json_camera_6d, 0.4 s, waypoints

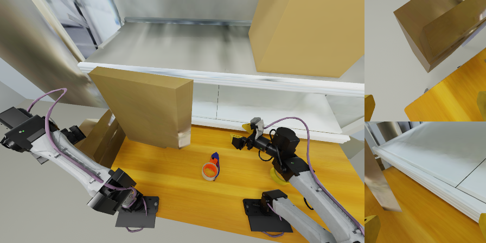R 265 46 649, -63 -43 65, 77 -42 48, 94. L -460 92 538, -41 25 87, 67 -56 48, 94. Camera 800, -2 -63 -78
{"right": {"position": [0.265, 0.046, 0.649], "rotation": [-0.068, -0.802, -0.594, 0.773, -0.418, 0.477], "gripper": 0.094}, "left": {"position": [-0.460, 0.092, 0.538], "rotation": [-0.614, -0.787, -0.061, 0.673, -0.562, 0.481], "gripper": 0.094}}

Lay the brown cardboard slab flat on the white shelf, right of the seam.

{"right": {"position": [0.205, 0.039, 0.656], "rotation": [-0.018, -0.724, -0.689, 0.613, -0.553, 0.565], "gripper": 0.094}, "left": {"position": [-0.488, 0.139, 0.501], "rotation": [-0.731, -0.663, -0.158, 0.480, -0.666, 0.571], "gripper": 0.094}}
